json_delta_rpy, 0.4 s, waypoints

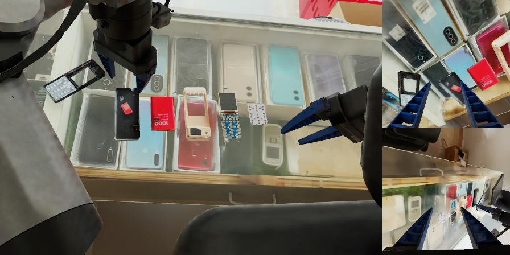R 319 -98 74, 0 67 -74, -1 74 67, 60. L 457 205 36, -1 -1 -100, -61 -79 1, 59. Camera -14 188 690, 49 -14 -86, -7 -99 12

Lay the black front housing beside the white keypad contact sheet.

{"right": {"position": {"x": 0.1, "y": 0.0, "z": 0.2}}, "left": {"position": {"x": 22.7, "y": 103.2, "z": -0.5}, "rotation": {"roll": 0.9, "pitch": -0.4, "yaw": -15.0}}}
